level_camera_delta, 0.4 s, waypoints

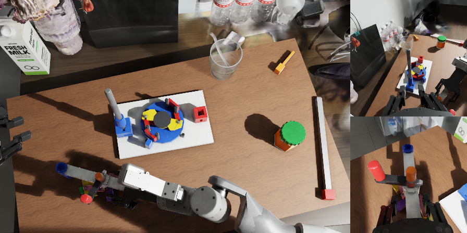R -142 893 132, -84 49 24, 27 1 96, 47. L -276 651 196, 77 38 51, 55 0 -84, 24. Camera 1042, 0 95 32, 100 0 0

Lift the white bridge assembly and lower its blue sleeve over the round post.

R471512511501497500502 L501501500499500500501
